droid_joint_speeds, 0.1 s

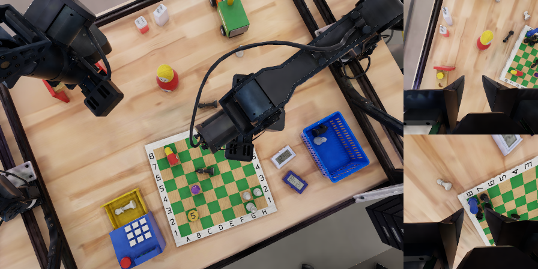R joints 10 112 85 -64 -1 -139, -60 -104 77, 0 0 -100, -85 53 0, 38. L joints 23 96 89 -68 0 5, 137 132 186, 9 -23 -97, -95 -31 -2, 33. Camera -115 16 704, 10 -5 -99, -42 -91 0

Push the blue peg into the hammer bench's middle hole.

[0.00, 0.03, -0.06, 0.09, 0.00, 0.00, 0.52, 0.00, 0.00, 0.00, 0.00, 0.00, 0.00, 0.58]
